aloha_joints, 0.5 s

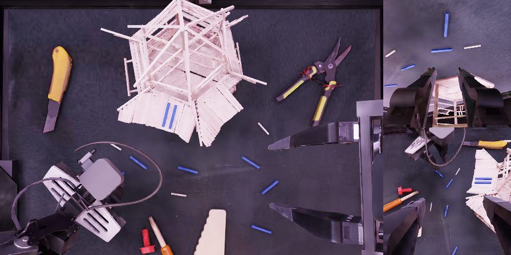R joints -27 -28 25 37 45 -41, 98 -100 350, -3 85 -52, 100 -1 -7, 57. L joints -2 -9 46 35 40 -74, 62 153 88, 35 -32 -88, 69 72 1, 29. Camera 146 -8 698, 2 1 -100, -1 -100 -1
[-0.029, -0.158, 0.796, 0.614, 0.696, -1.283, 0.51, -0.473, -0.492, 0.429, 0.644, 0.782, -0.708, 0.98]

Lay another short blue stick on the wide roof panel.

[-0.050, -0.001, 0.942, 0.827, 0.441, -1.510, 0.53, -0.473, -0.492, 0.429, 0.644, 0.782, -0.708, 1.00]
